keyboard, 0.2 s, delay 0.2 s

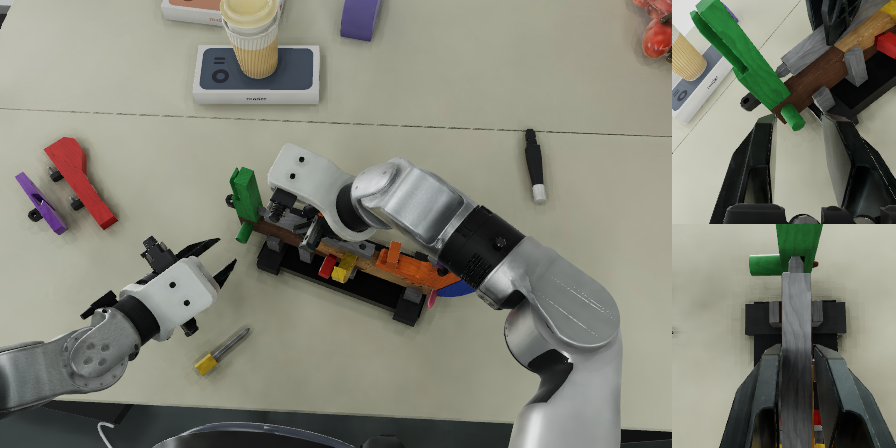R -39 596 271, -57 80 19, 37 4 93, 15. L -124 578 225, 57 39 72, 56 46 -69, 24. Camera 683, 0 91 41, 100 0 0

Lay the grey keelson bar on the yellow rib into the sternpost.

R> a4 w2 x15
